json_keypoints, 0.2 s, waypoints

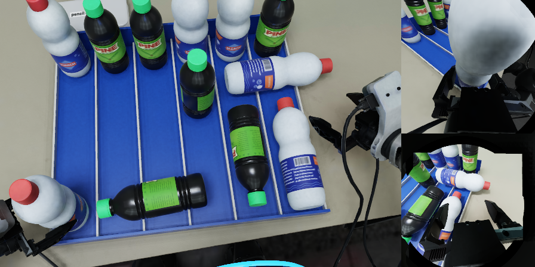R 356 -219 112, 74 44 -51, 49 -87 -4, 83. L 210 257 89, 54 -74 -40, -80 -59 0, 67. Camera 103 27 675, 36 -2 -93, -5 -100 0
{"right": {"points": [267.2, -271.9, 172.6, 331.0, -174.3, 114.1, 381.2, -263.9, 109.6]}, "left": {"points": [144.5, 345.5, 137.3, 174.7, 231.3, 89.0, 244.6, 282.8, 88.9]}}

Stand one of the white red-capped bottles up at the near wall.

{"right": {"points": [279.6, -218.7, 201.4, 309.0, -121.9, 118.9, 379.1, -197.0, 119.8]}, "left": {"points": [131.1, 342.4, 135.5, 176.7, 239.4, 87.9, 214.6, 267.1, 87.4]}}
